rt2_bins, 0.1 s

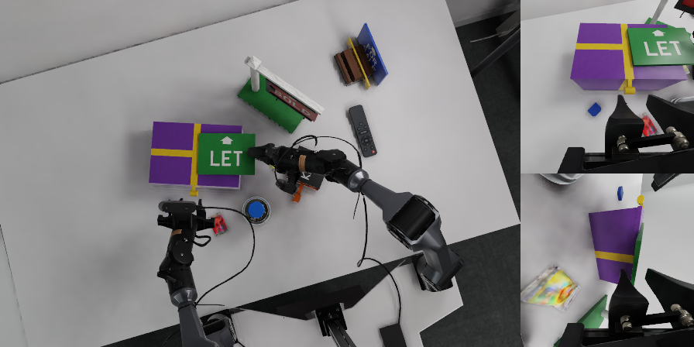R 414 74 99, 42 81 -41, 19 36 91, 35. L 334 270 113, 61 -21 -77, -32 -95 0, 41. Camera 223 105 1470, 10 -2 -99, -27 -96 -1

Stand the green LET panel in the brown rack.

0 128 130 127 128 128 128 184 128 128 128 128 128 128 153
